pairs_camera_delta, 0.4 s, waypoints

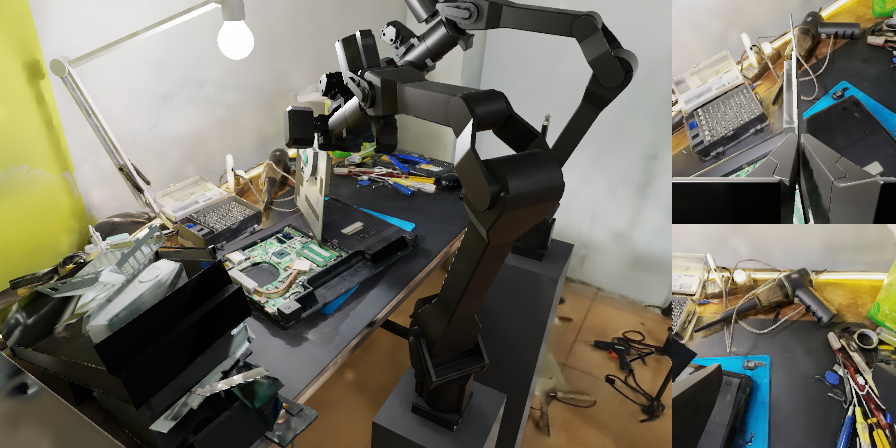R 92 -277 1098, -63 39 67, 53 -42 74, 86. L -18 -136 915, -39 15 91, 92 0 40, 1. Camera 594, 0 -86 -51

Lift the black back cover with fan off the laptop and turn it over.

R: position x=+0 y=+0 z=+0 | L: position x=+7 y=+4 z=+21 rotation rx=-0.4 ry=-1.7 rz=+15.1 grip=-1
